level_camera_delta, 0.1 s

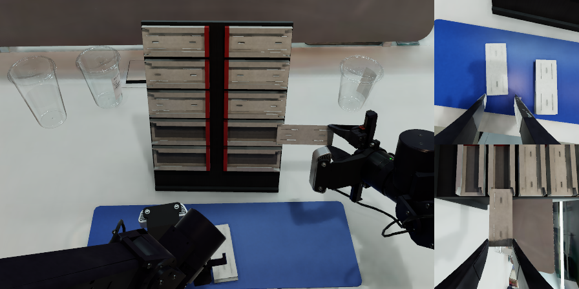R 203 576 497, -46 30 84, 1 -94 34, 38. L -79 684 305, -6 88 47, 99 -2 16, 52. Camera 708, 0 77 64, 100 1 0

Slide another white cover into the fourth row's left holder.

R501499499500500499489 L486499506502494503501
